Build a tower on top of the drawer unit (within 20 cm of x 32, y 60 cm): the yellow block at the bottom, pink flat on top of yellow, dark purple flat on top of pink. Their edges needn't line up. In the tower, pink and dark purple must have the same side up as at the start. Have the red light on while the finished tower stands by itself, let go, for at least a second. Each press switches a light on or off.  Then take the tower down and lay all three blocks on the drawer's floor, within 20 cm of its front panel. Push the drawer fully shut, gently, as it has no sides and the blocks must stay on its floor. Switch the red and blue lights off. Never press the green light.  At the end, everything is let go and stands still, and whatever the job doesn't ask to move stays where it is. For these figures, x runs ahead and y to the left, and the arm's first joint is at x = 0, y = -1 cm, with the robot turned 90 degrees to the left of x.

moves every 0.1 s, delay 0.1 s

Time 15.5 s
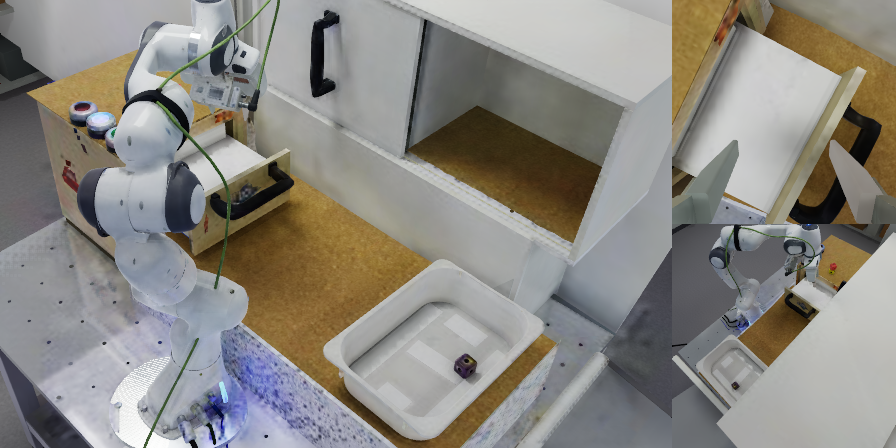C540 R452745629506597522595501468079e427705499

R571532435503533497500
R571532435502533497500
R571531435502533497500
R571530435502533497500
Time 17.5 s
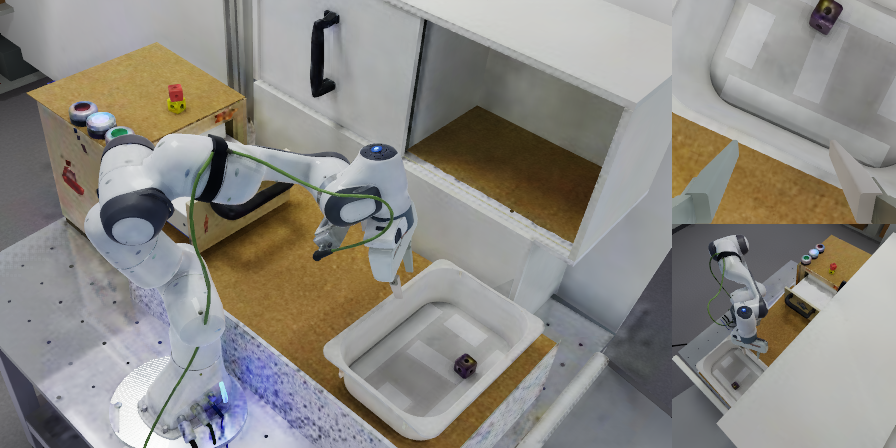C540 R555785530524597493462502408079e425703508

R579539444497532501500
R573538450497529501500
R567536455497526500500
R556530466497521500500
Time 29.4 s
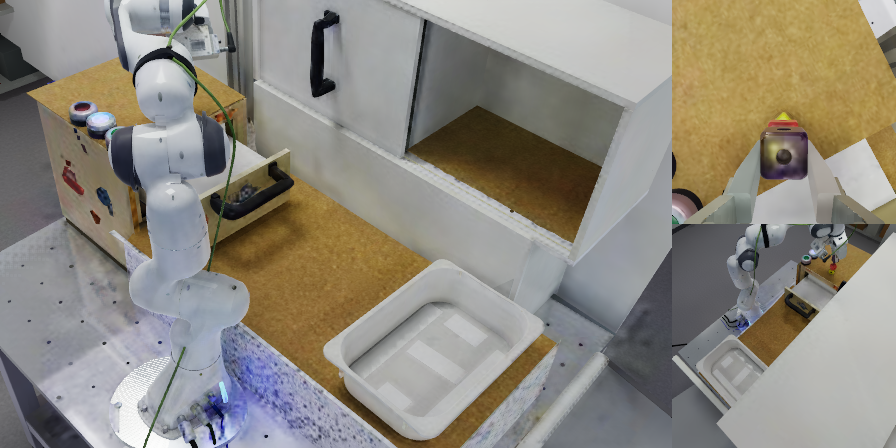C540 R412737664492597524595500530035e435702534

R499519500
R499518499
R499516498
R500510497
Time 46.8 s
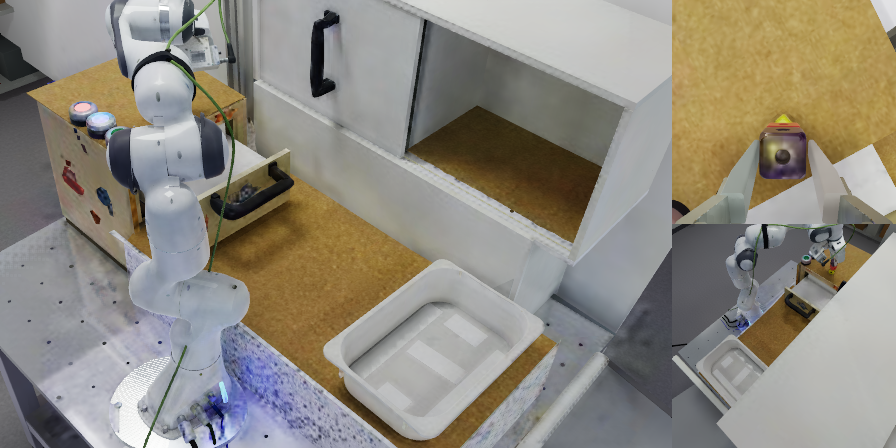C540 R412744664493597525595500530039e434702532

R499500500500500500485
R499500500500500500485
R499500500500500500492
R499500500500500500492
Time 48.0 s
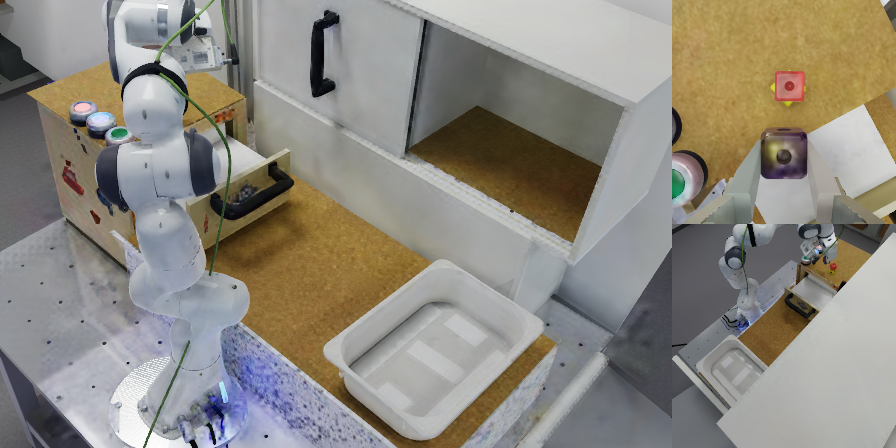C540 R416737647491597525595501531035e432702515

R522572433
R519577441
R514574453
R511570461
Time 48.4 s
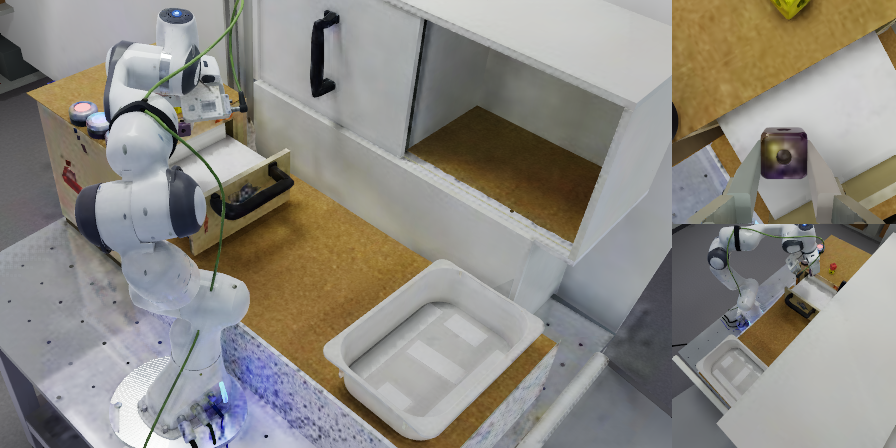C540 R422758628492597523595500530035e428706494

R507561471
R505554479
R502544487
R501536492
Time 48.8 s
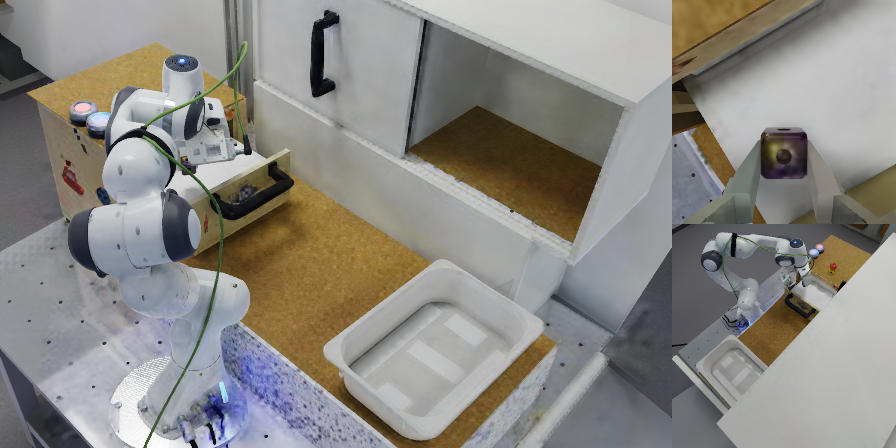C540 R424778619493597524596500529035e427710485

R499526496
R498519498
R497512500
R496508500
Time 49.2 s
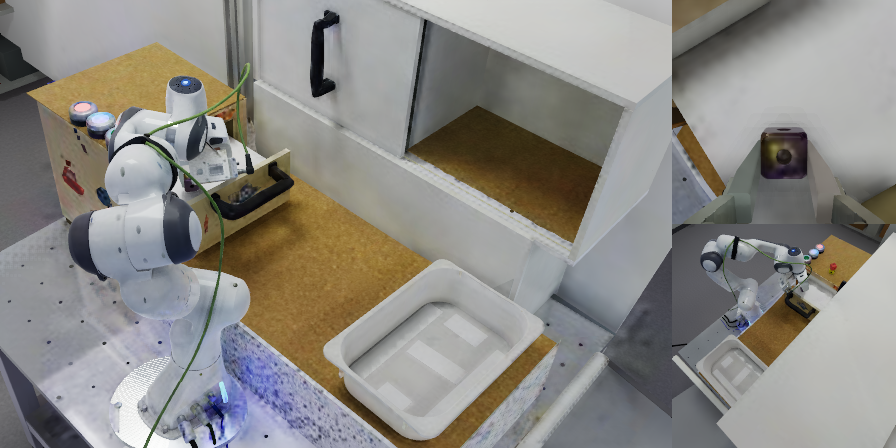C540 R425788617493597524596500528035e428710484

R495504501
R495500501
R495499501
R495499501
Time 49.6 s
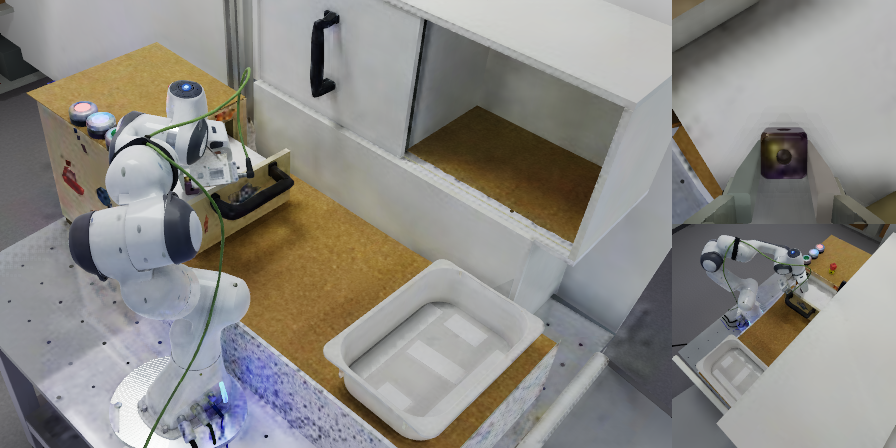C540 R425789617493597525596500529035e428710484

R495499501
R495499501
R496499501
R497499501
R498499501
hold
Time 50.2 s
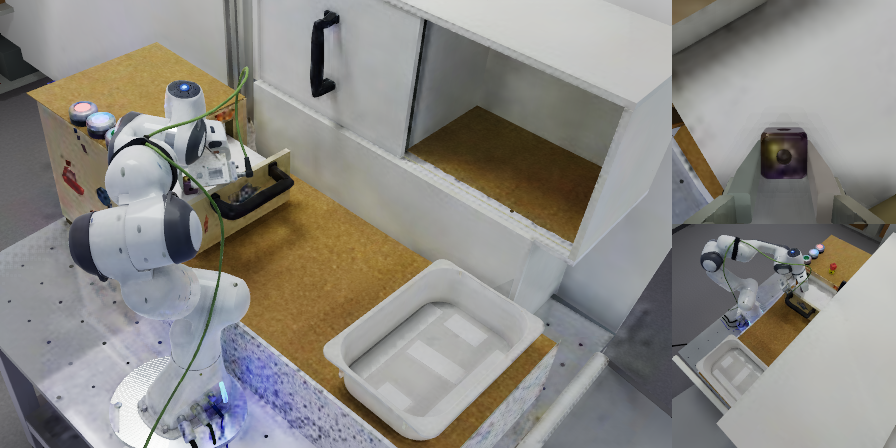C540 R424789617493597525596499530035e428711483

hold
hold
R500499500499500500540
R500499500499500500540
R500499500499500501532
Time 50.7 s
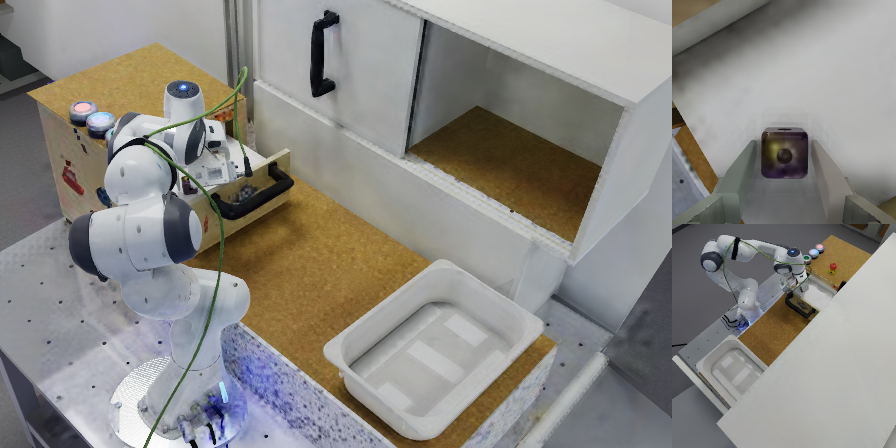C540 R424789618493597525595499530058e428711483

R500499501499500501512
R501499501
hold
hold
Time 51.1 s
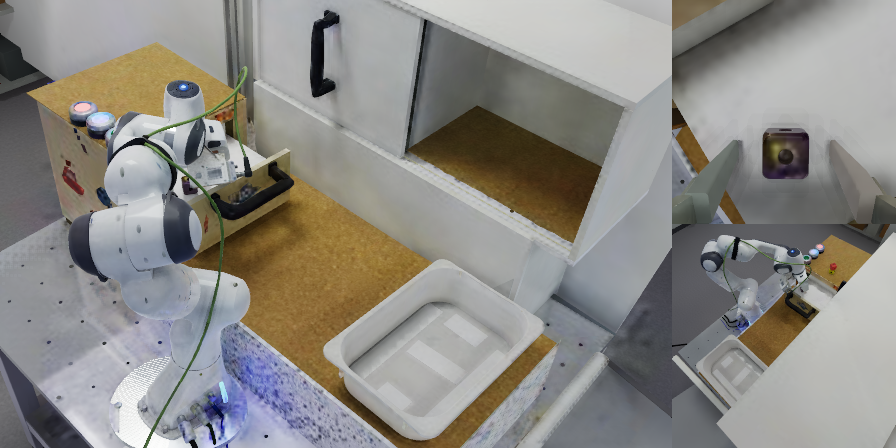C540 R424789618493597525595500530079e428711484

hold
R501484500
R501468501
R499444508
R499426515
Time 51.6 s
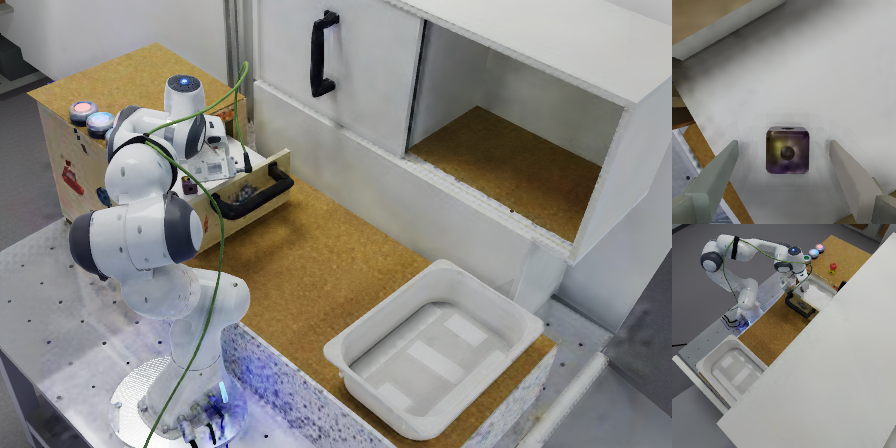C540 R423785618491597524595502530079e428710484

R498417527
R497416539500502497500
R495424554499503496500
R493432565498503496500
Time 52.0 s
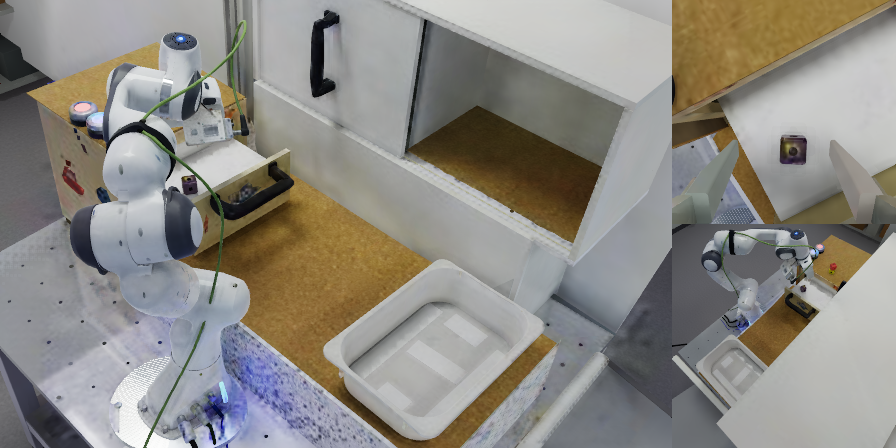C540 R420759624488596526594503533079e428709488

R489443576497504495500
R486451583497504495500
R485465582497504496500
R486476579498504496500
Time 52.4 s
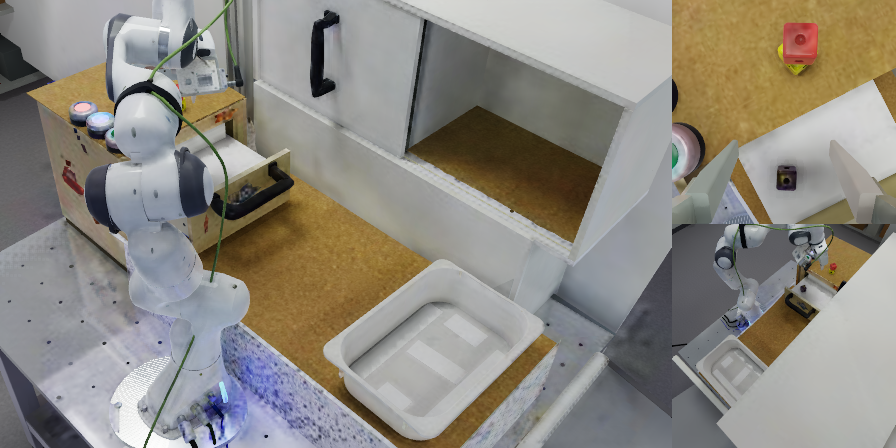C540 R415741643489596526594502533079e431703508

R489487566498504497500
R492493555499504497500
R496494535500504496500
R500494519500504496500
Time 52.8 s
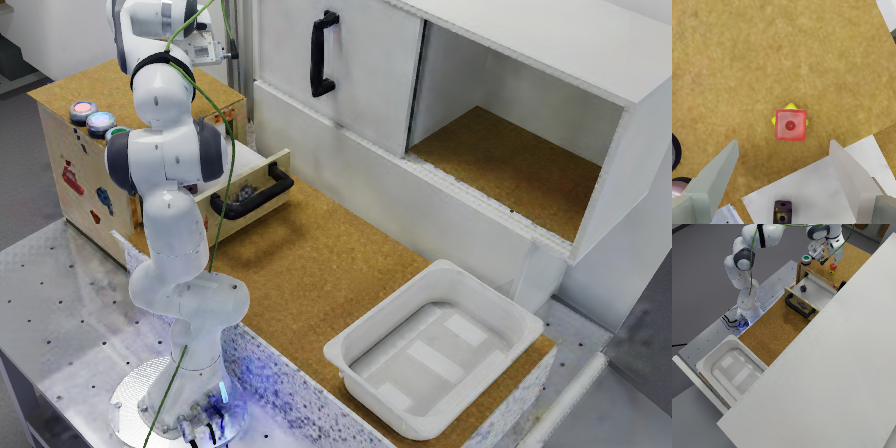C540 R411738662488596524594504533079e434702530

R502494507501504496500
R503494501501504496500
R503495499501504495500
R503497499501504495500
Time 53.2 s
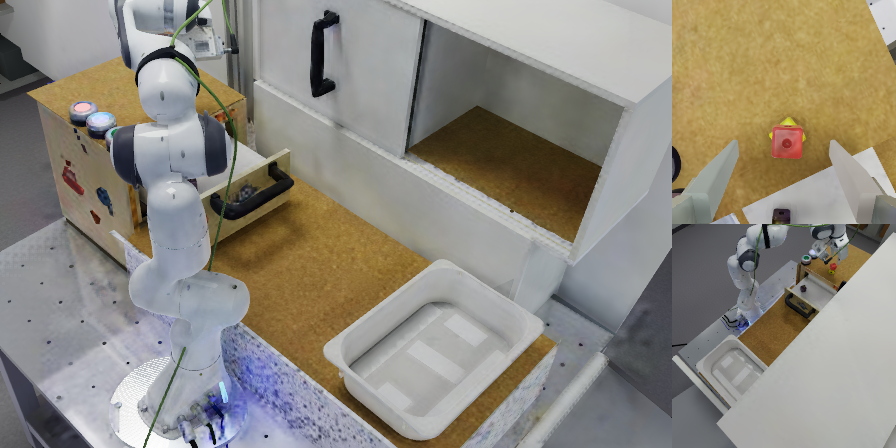C540 R411737665488596523594504533079e435702535

R502498499501504496500
R501499499501502498500
R502500499
R503500500
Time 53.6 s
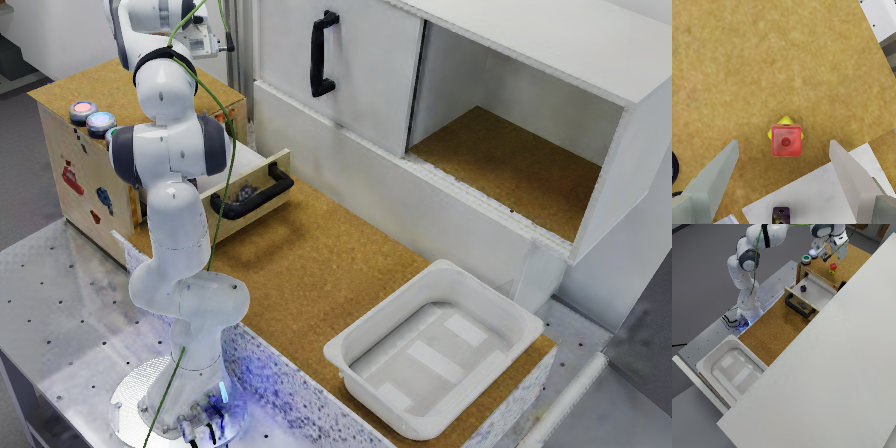C540 R411737665492597524595501530079e435702535

R503500500
hold
hold
hold
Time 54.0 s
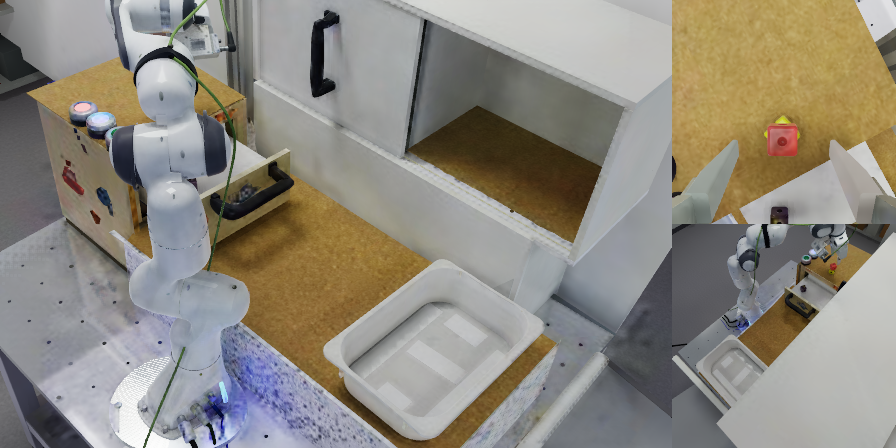C540 R412737665492597524595500530079e435702534

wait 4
R500515499
R500528499
R501537499
R501540499
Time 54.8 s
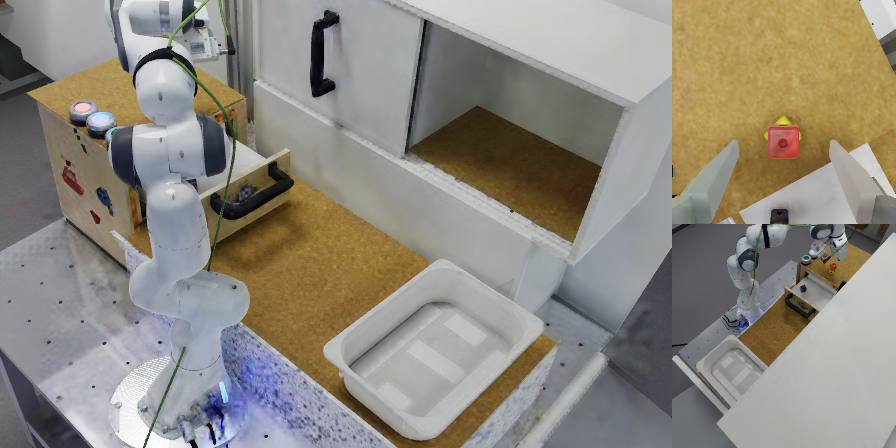C540 R412740665493597524596500530079e435702534

R500534498
R500527497
R499515497
R499506498
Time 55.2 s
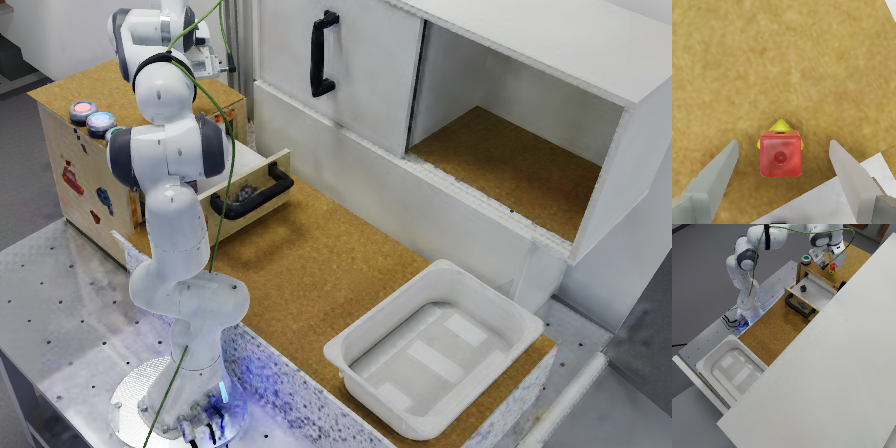C540 R412751665494597524596499529079e434702532

R498500498
R498498499
R498498500
R498498500
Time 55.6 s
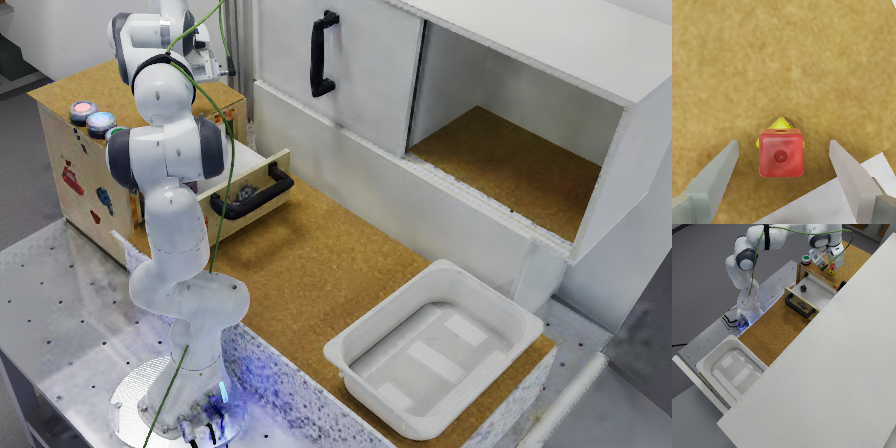C540 R412753665494597524596499529079e434702531

R498499500
R498499500
R498500500
hold
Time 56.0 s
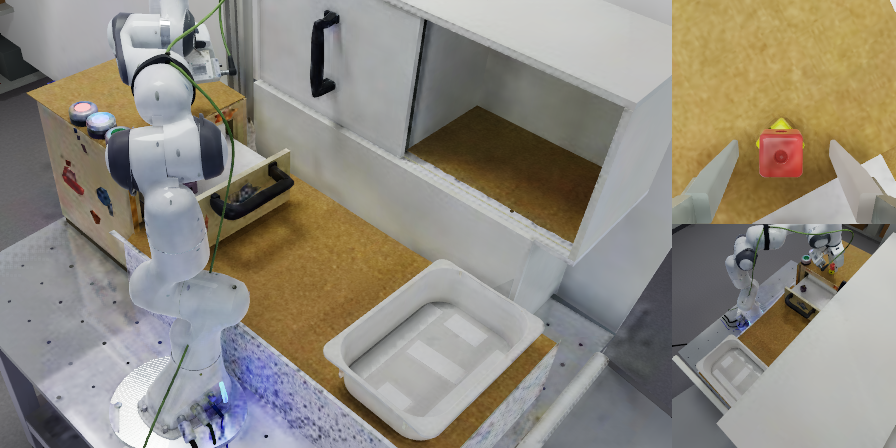C540 R412752665493597525595499530079e434702531

hold
hold
hold
hold
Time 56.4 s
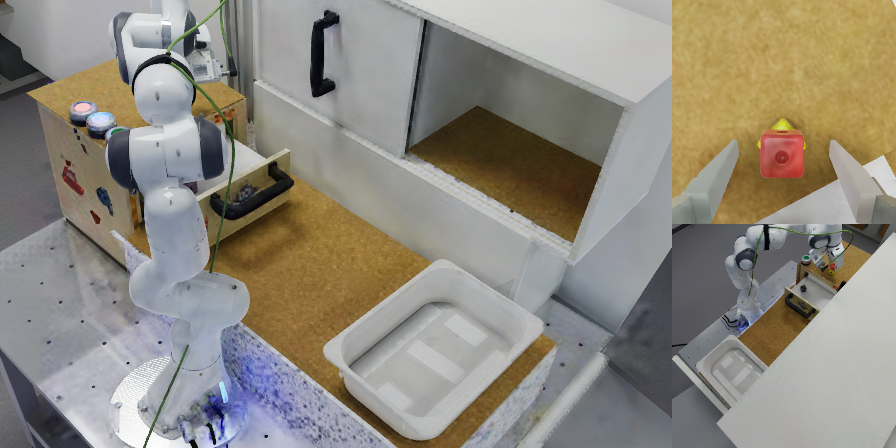C540 R412752665492597525595500530079e434702531

hold
R499500500500500500492
R499500500500500500492
R499500500500500500485
R499500500500500500485
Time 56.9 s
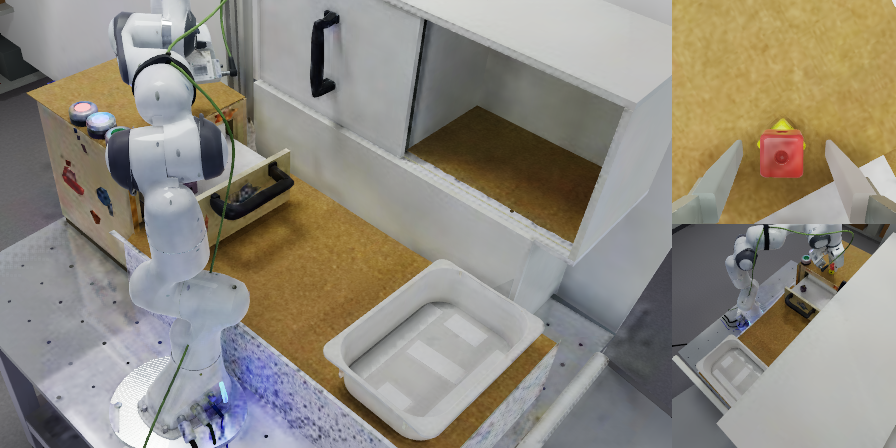C540 R412752665492597525595500530069e434702531

R499500500500500500485
R499500500500500500485
R499500500500500500485
R499500500500500500485
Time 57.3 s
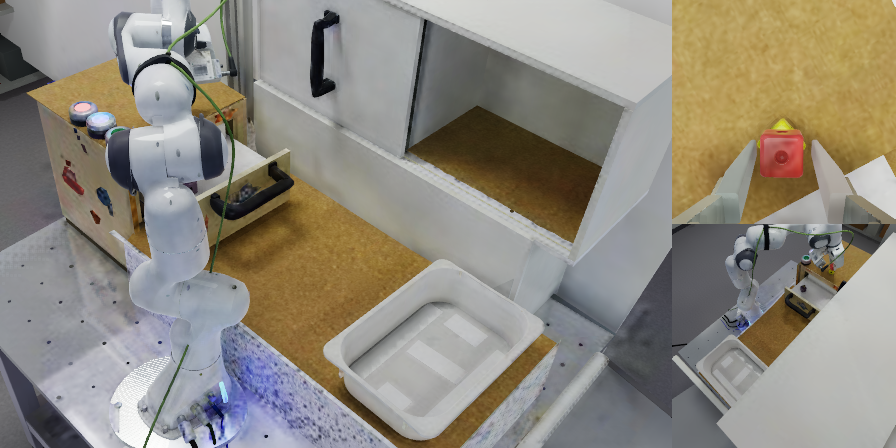C540 R412752665492597525595500530045e434702531

R499500500500500500485
R499500500500500500485
R499500500500500500485
R500500500500500500492
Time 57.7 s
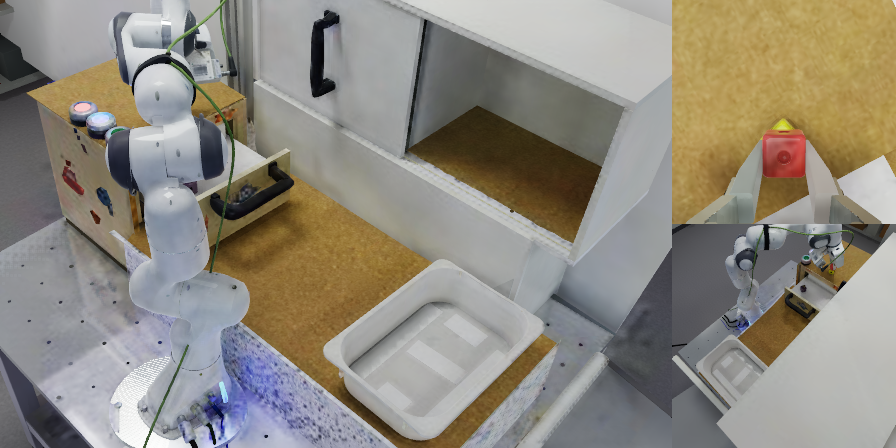C540 R412752665492597525595500530033e434702531

R500500500500501500492
R503483497500501500492
R505467494
R523466472
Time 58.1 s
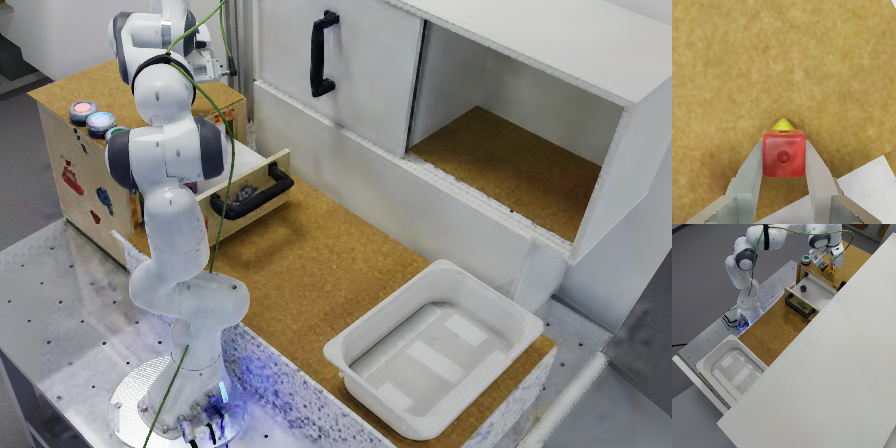C540 R412751665492596525595500530033e434702530

R539470451
R554490433
R562509422
R558538425
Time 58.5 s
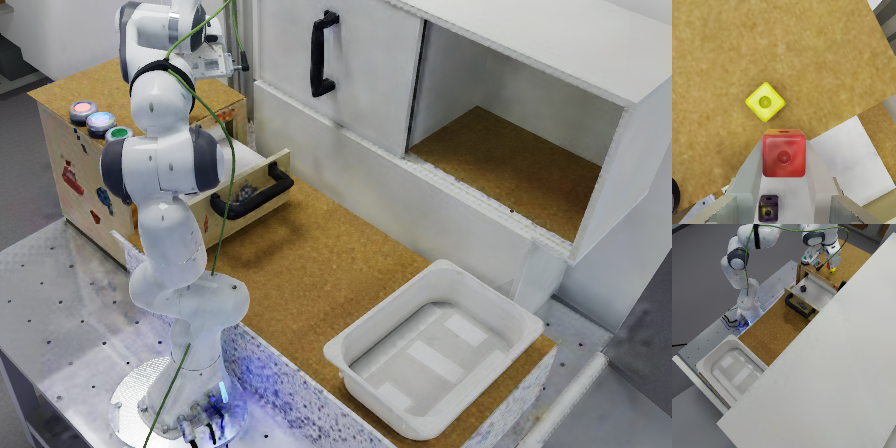C540 R422743654491596526595501530033e433701519

R549560431
R533575451
R520583468
R510579483
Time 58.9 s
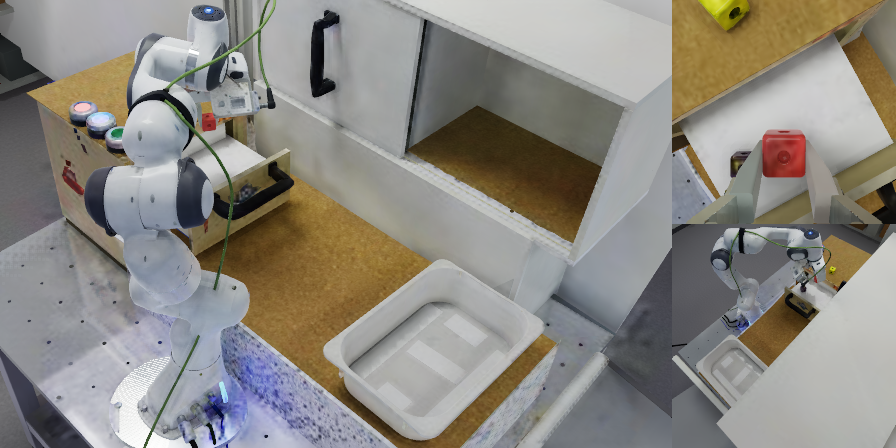C540 R436758635491596525596501530033e431704501

R504571492
R501557497
R498546499
R496533501
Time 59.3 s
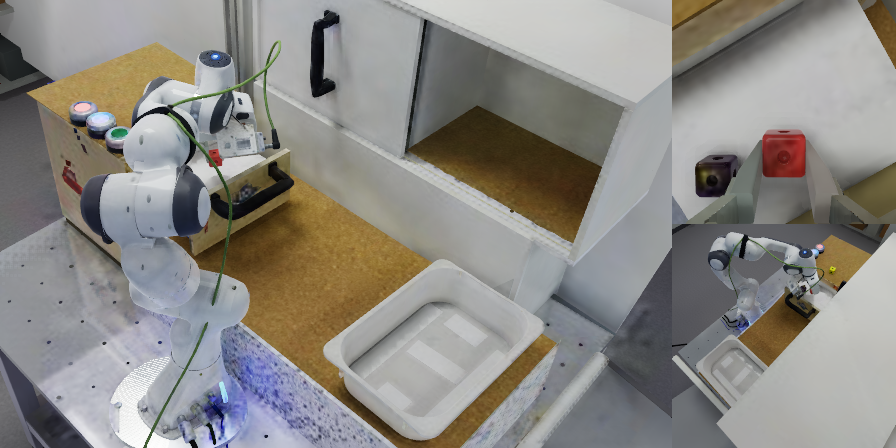C540 R439780632492596525596501528033e430705498

R496525503
R495517505
R495513506
R495508506
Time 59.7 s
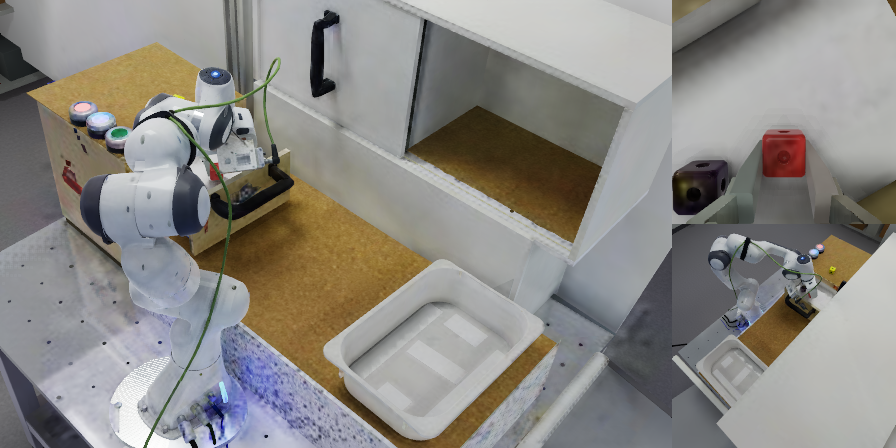C540 R439788630492596525596500528033e430705498

R495505507
R495502507
R495501507
R495501507
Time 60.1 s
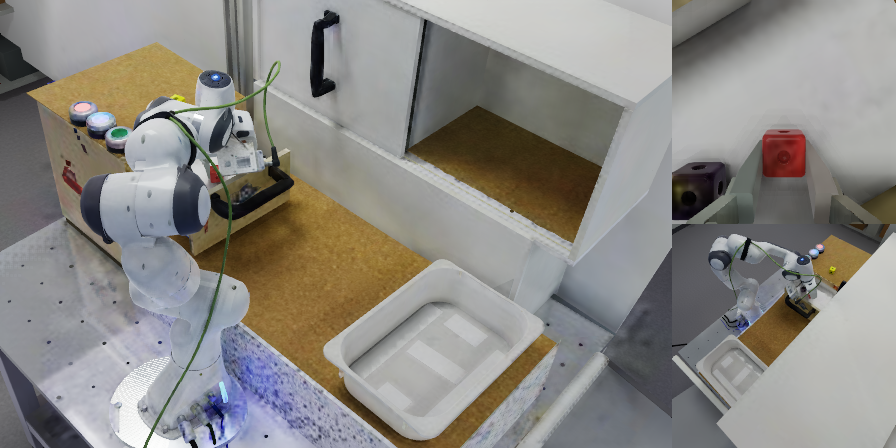C540 R439790630492596526596500528033e430704498

R495501507
R496500507
R498500506
R499500505
R501500503
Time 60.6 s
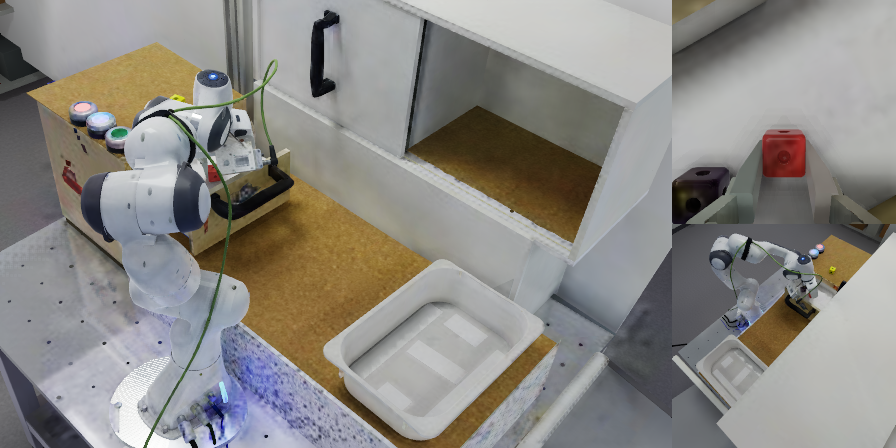C540 R437790631492596525596500530033e430704499

R502500501
R502500499
R502500498
R502500498
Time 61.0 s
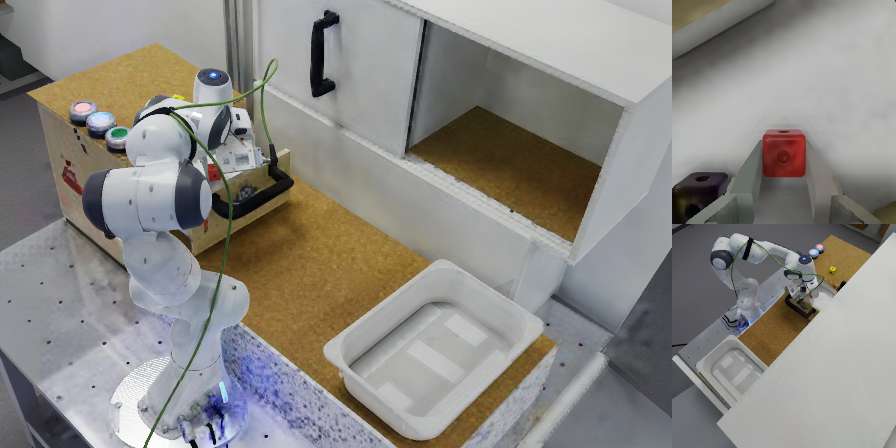C540 R437790633492596525595500530033e430704501

R502500498
R502500498
R501500498
R501500498
R500500498
